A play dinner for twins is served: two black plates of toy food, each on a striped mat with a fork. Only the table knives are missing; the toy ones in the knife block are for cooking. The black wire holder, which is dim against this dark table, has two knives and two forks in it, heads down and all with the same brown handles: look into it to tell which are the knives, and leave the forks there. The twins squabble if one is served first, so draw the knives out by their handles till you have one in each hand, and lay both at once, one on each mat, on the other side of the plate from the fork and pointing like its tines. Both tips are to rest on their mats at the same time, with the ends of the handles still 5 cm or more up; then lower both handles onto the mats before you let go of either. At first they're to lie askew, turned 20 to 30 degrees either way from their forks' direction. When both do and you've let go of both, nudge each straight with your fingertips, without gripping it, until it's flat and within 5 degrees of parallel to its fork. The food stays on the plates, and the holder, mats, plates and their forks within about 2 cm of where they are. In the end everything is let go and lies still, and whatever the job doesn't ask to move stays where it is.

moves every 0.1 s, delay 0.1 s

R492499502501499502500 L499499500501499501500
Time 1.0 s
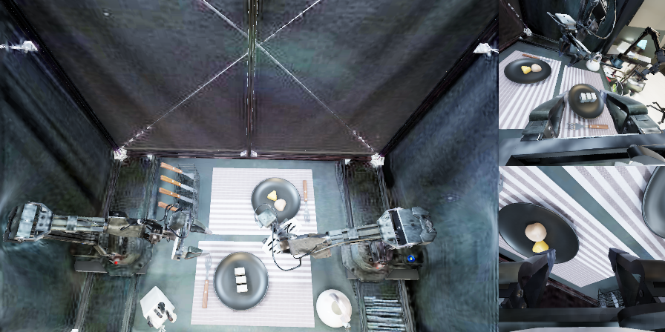C564 R523777316480589542426514434065 L470755302595530488499464407065

R485499504502497504500 L498498500501497502500
R471496507504495508500 L496493500502495503500
R461493511505494512500 L495489499503495504500
R464492511504494511500 L496486499503496503500
R463491511504494511493 L495484500502496504493
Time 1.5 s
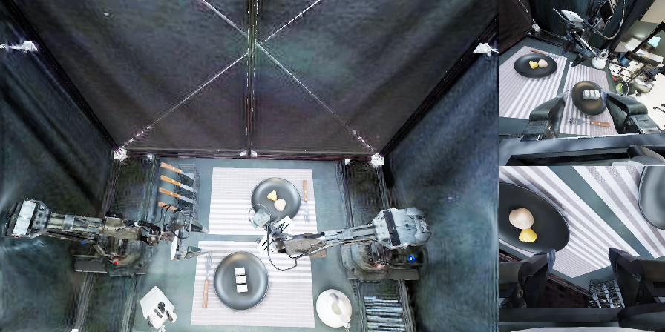C564 R515777318471585544430512430065 L468756304593537496509467406065

R459489511505493512493 L494482503502496506493
R455489512505493513500 L493481502501496507500
R454489513505493514500 L491480502499496508500
R455487513505493514500 L489478503500496509500
R455487514505492514500 L488477504501497509500
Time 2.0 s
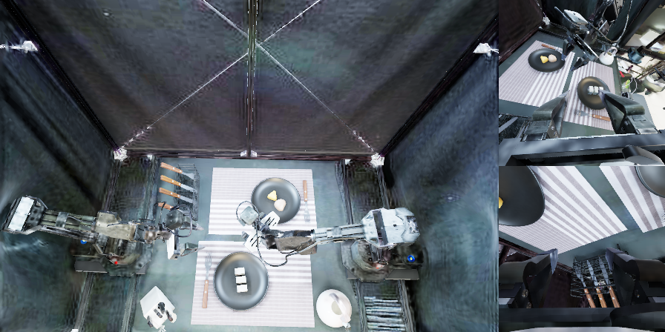C564 R499776323454576546436507424058 L463751306587549504520472406058

R454485513505492514493 L487477506501498510493
R455486514505492513493 L486475508501498510493
R455485514505492513500 L485475510500497511500
R455484513505491513500 L483473513500497511495
R455483514504491513500 L482473514500498511495
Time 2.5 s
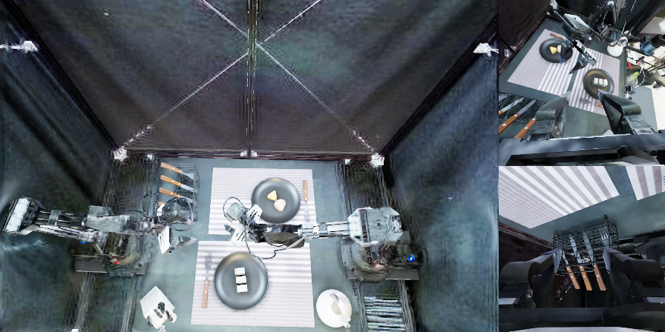C564 R481773328436563545445504417052 L457744310576564509529478407051

R455482514504491513500 L481473515499498511500
R470485509502494510500 L488481509499498507500
R470484509503494509493 L488480510499499507500
R465482511503493510493 L485477511500500509500
R459480514504491512500 L480474517500498511500
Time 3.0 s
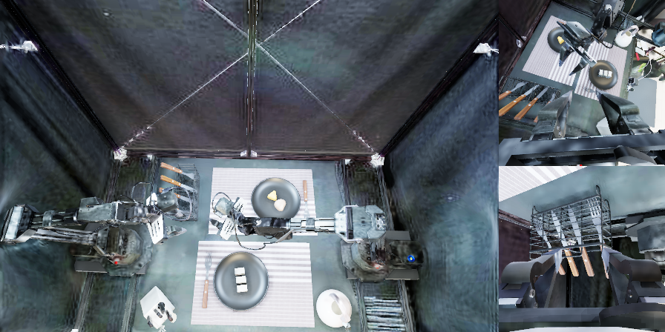C564 R466771333424552539455502411047 L449736315565576510534483407047

R471482511502494509500 L487481510500499507500
R472482512503494509500 L486481511499499508495
R465482512503492510500 L483477513499500510495
R460481515504490510500 L478474519499499512500
R460483519504489510500 L476472519499499513500
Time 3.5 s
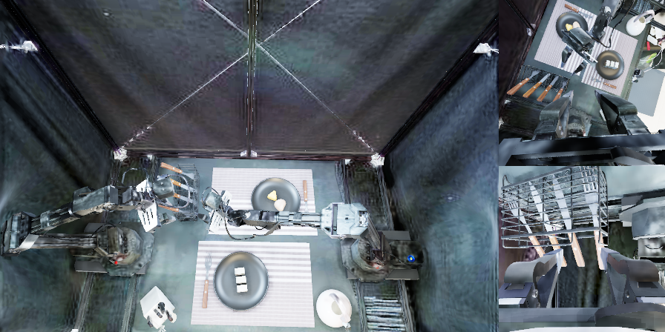C564 R454770337415542533464501407045 L442730321552585510538488408043

R462482520504489510500 L476474517499499513500
R467482520504490509500 L479476515499499511500
R475482515503492507500 L485481511499500507500
R480481513503493506500 L489485508499500505500
R482482510503492504500 L492488507500500504500
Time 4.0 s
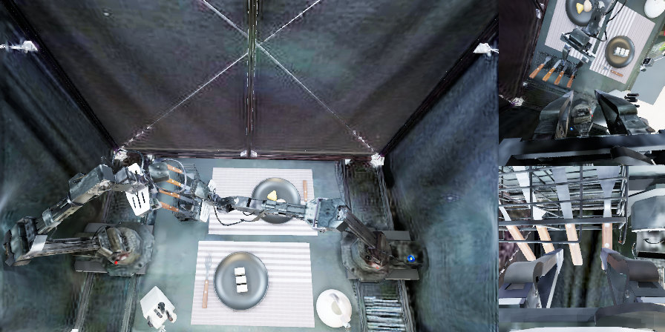C564 R439770345407532520480503402045 L432720329534594510541494409042

R485483511504493504500 L493489505500501503500
R488484511505494503500 L494490505500501502500
R490481510503496504500 L496491504500500502500
R491482508502496504500 L497492503
R494481507501498504500 L498494502
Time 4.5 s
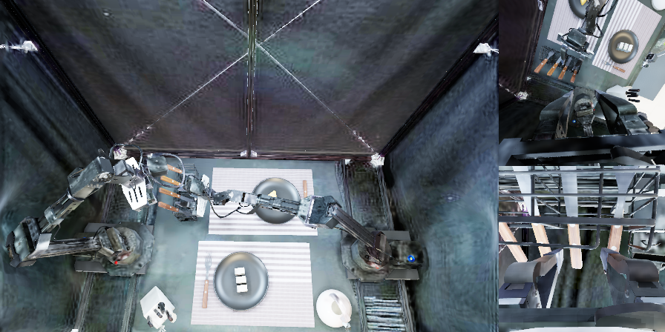C564 R434770348405530511490507401045 L429718331528596508542496409042

R494481507502498503500 L499495502
R493481508502497503500 L500495501
R492482508503497503500 L501496500
R495480507502499504500 L501496500
R497479506501500504500 L501496500
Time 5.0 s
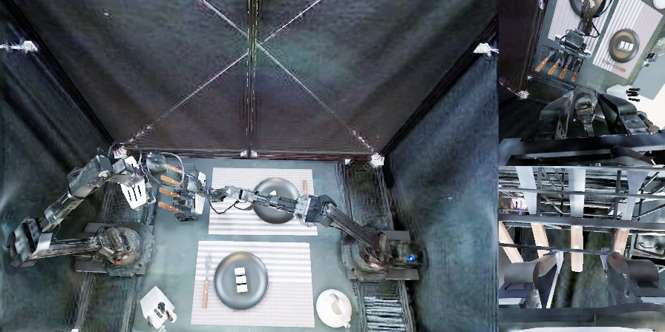C564 R431771349405531507496510401045 L428717331528596509542496409042

R498480504500500504500 L501497500
R499480505500501504500 L500498500
R499480504500501504500
R499479505500501504500
R499481504500501503500
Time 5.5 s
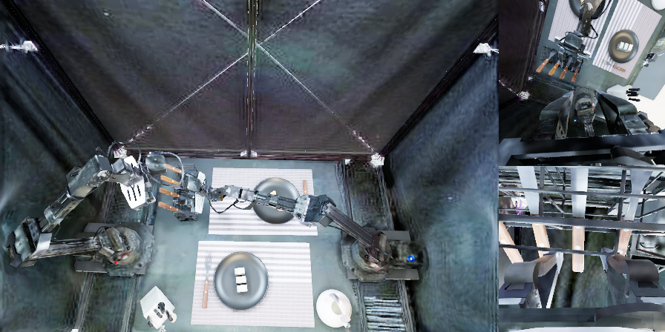C564 R431771349405530506496510401045 L428716331528595509541496409042

R499482503
R499486499
R500489498
R500492500
R500496499
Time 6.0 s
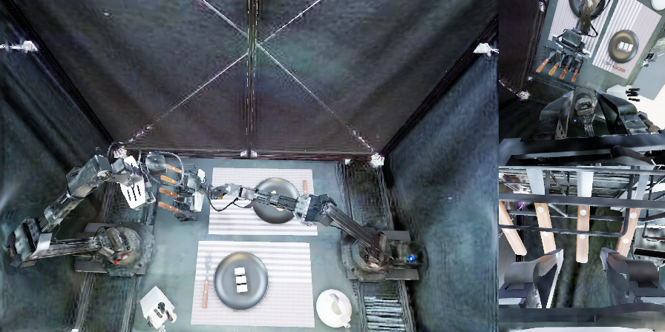C564 R431767350404528507495510401045 L428716331528595509542496409042

hold
hold
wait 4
R496502501
R492505501
R489512499
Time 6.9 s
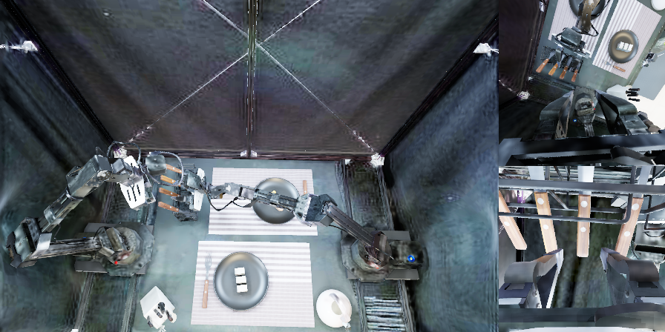C564 R430764351404526508495510401045 L428716331528595509542496409042

R488522499
R489521498
R491520498
R491520497
R491521496501500497500
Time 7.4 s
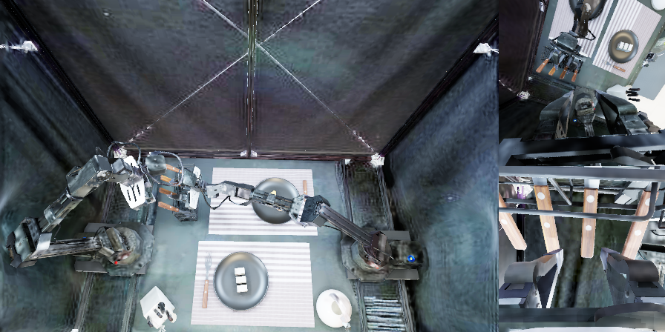C564 R426764352404525508494509401045 L428716331528595509541496409042

R494519496
R493518494
R492518493
R494517492
R496518493
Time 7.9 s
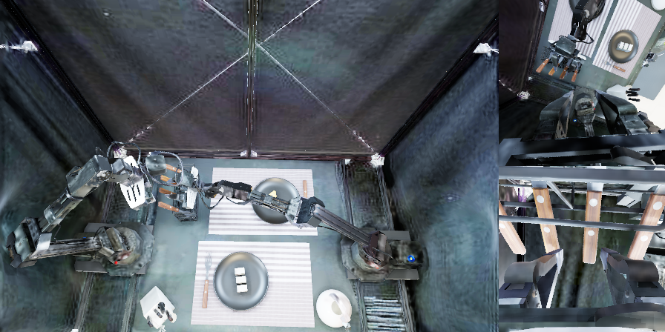C564 R424766353404526509493510401045 L428716331528595509541496409042

R498514494
R498516494
R498515494
R498516493
R498512494
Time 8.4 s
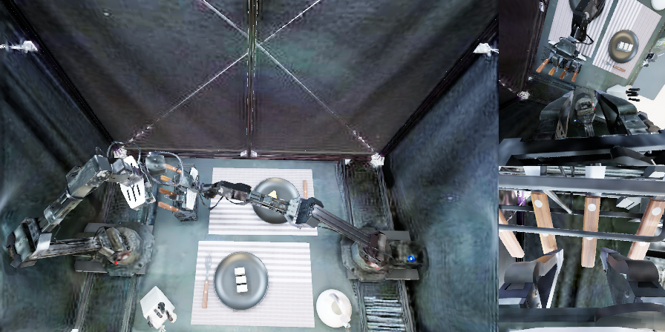C564 R424767353404527509493510401045 L428716331528595509541496409042

R499507497
R500503500
hold
hold
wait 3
R500500501500500500460
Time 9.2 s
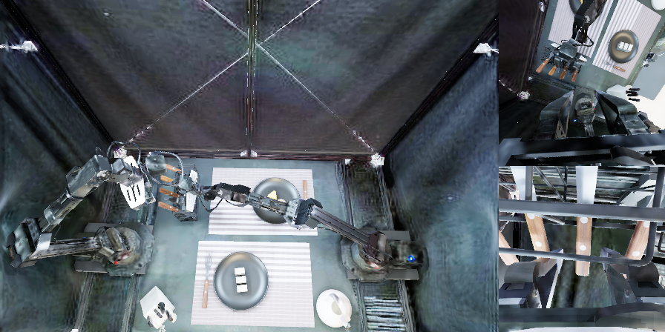C564 R423770351404528508494510401045 L428716331528595509541496409042

R500500501500500500460
R500498501500500500469
R500500500500500500484
R500497500500500501484
R500499501500500500484
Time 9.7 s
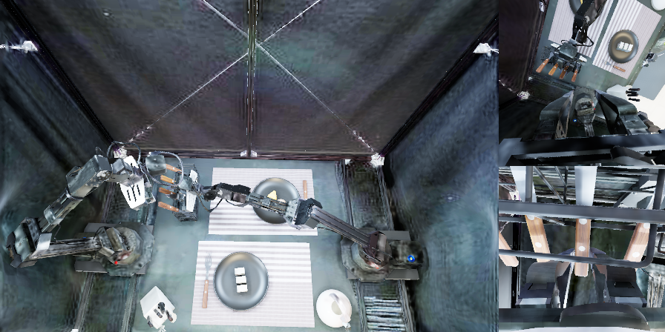C564 R423770351404528508495510401017 L428716331529595509541496409042

R501490501499500502490
R501481500499500505490
R502471501499500507490
R504462502499501509490
R506456502499501510490
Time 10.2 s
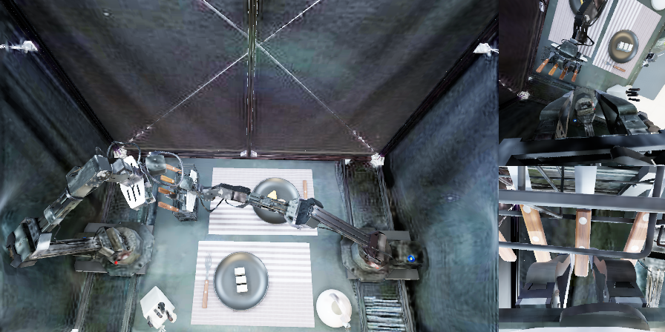C564 R423767351403524507495510401017 L428716331529595509541496409042

R506458502498501510490
R508455504497501510490
R509455504497501510490
R510453504497501511490
R510454504497501511490
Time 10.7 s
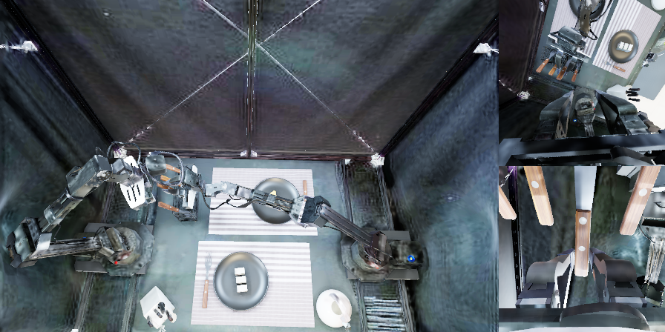C564 R425752350401510507494510401017 L428716331529595509541496409042

R511453504496501511490
R512451503497500512490
R513450503499498512490
R514450503500496512490
R519462496505491506490 L500506504500502503500
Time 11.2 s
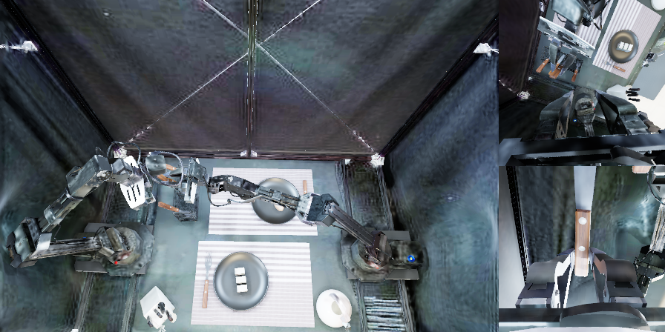C564 R428736351400495507493508401017 L428716331529595509541496409042

R524473490509486501490 L500511508499503507500
R530487482511483497490 L499520516498504512500
R534497478510482495490 L497529521497505516500
R525500482506487496490 L496523516497503512500
R525502481505488497490 L496523516497503512500
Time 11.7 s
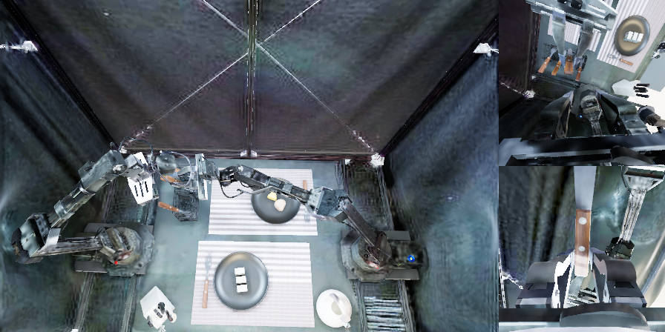C564 R438729345401496485514520403017 L429722337517598506536500407042

R528508477506487496490 L495527518497504514500
R528506479506487496490 L495526518497504514500
R530506480505487495490 L494525518497504514500
R531510477505487495490 L494526519497505514500
R530510478505488496490 L493525518497504514500
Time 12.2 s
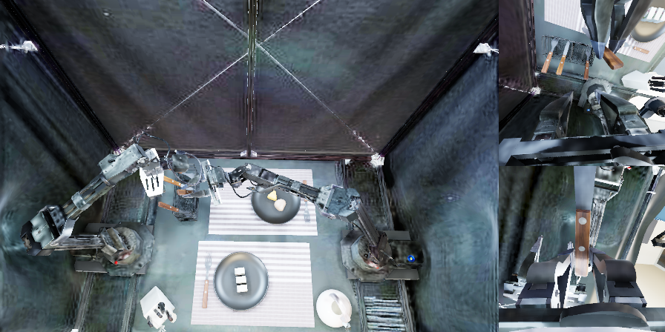C564 R449734335406506467533527410017 L428732344500600503529503404042

R530513477505487495490 L493526518496504514500
R532515475505486495490 L492527519496505515500
R531514478505487495490 L493525519497505514500
R531515478505487495490 L492525519497505514500
R531517476505486495490 L492525519497505514500
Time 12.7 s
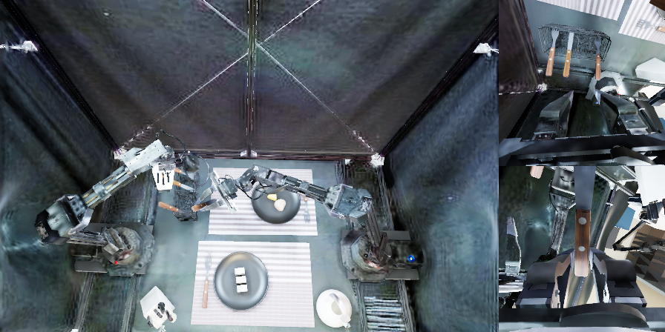C564 R461740325415516450553532421017 L427742353480598500520504402042

R530517477505487495490 L492525518496505514500
R531518477505487495490 L491523517497505513500
R532518476505487495490 L491523518497505513500
R531516475504487495490 L491522516497504513500
R531517474504486494490 L491517512497503510500
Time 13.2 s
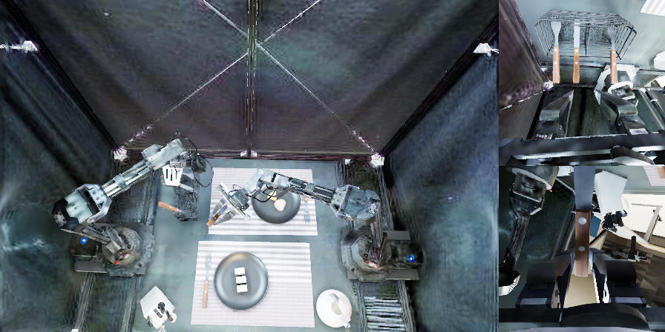C564 R473748315427528437569534436017 L426753361462592499511504401042

R532519472505486494490 L491513509498502508500
R532518470505486494490 L492511507498502507500
R533518470504486494490 L493507504498501505500
R534518470504485494490 L494503501499500503500
R533518471504486494490 L494500500
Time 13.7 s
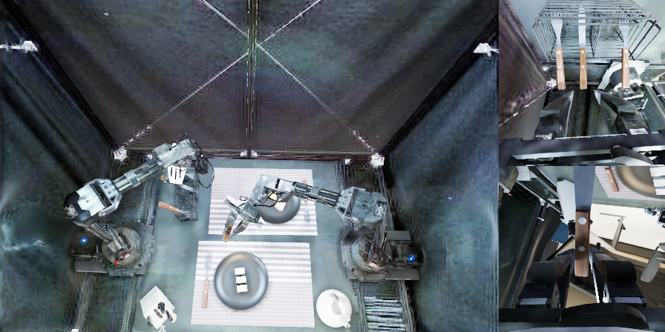C564 R485755306443540428582533454017 L425758365453588499507502400042

R534519472504486494490 L495500499
R535519471504485494490 L494500499
R534519473504485494490 L495500499
R535519472504486494490 L495499499
R536519472504486494490 L497499499
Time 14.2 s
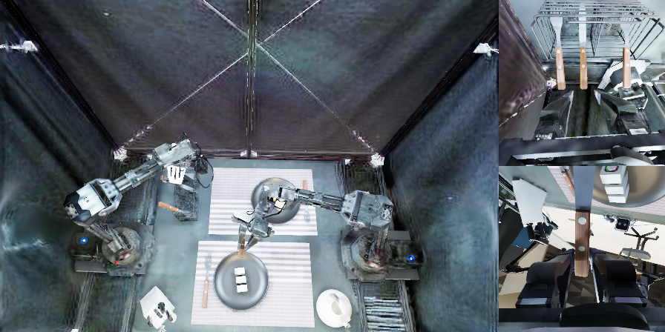C564 R498762295462550422592530474017 L425758366452588498508502400042

R535519473504486493490 L499499499
R536520473504485493490
R536520473504485493490
R536519473503486493490 L499498499
R537520473504485493490
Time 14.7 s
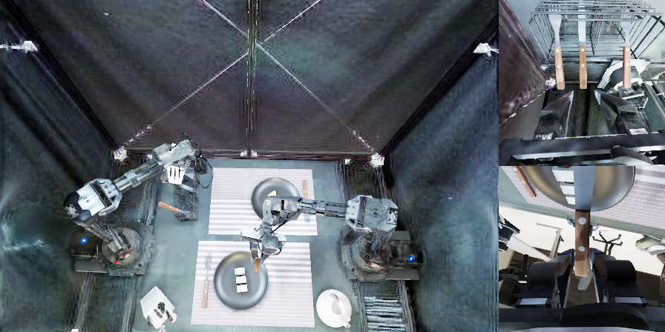C564 R511770285482559421597524496017 L424758365452588498508502400042

R538520474504485493490
R537520475504486493490
R537520476504486492490
R538520476504486492490
R536519477503486493490
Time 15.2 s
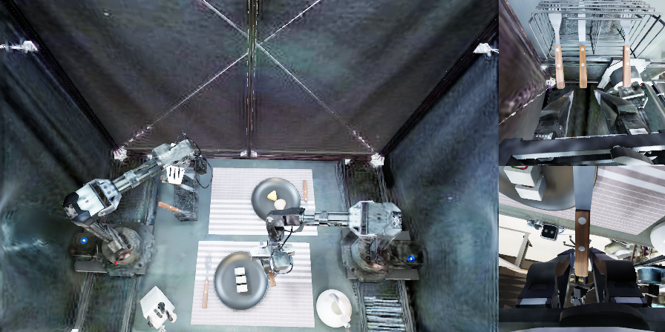C564 R524777276502567425597516517017 L424758365452588498508502400042

R528514483501490494490
R523512487501492495490
R523511488501493495490
R523511487501493495490
R520510489501494495490
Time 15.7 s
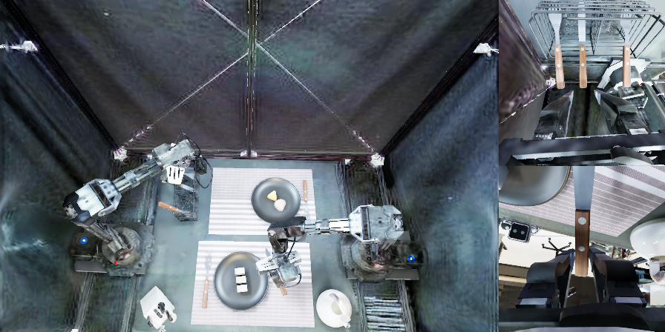C564 R532781270515570430595511530017 L424758365452588498508502400042

R517508491500495496490
R515508493500496496490
R515507493500496496490
R515507493500496496490
R516508492500496495490
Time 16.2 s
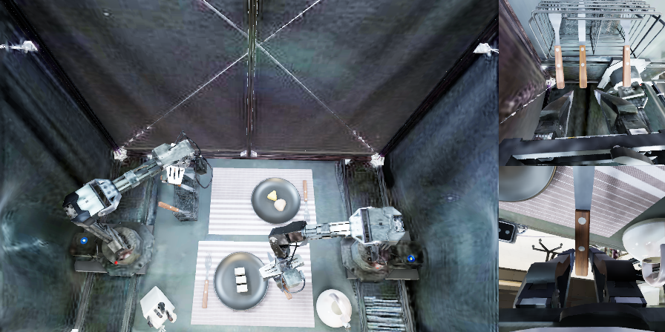C564 R536783267520571432593508536017 L424758365452588498508502400042

R515507493500496496490
R513506495500497496490
R510505496499498496490
R509504497499499496490
R509504497499499496490
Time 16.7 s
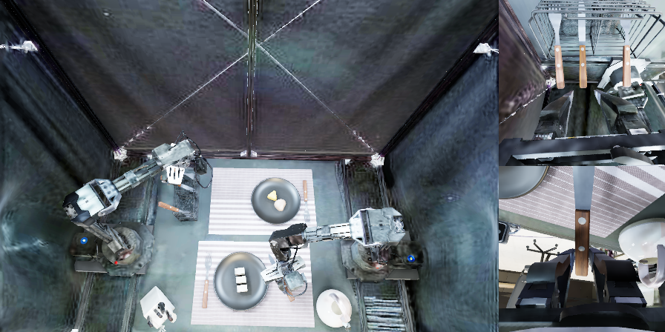C564 R537784266522572434592507539017 L424758365452588498508502400042

R509504497499499496490
R509504497499499497490
R507504497499499497490
R505503497
R503502499
R502502500
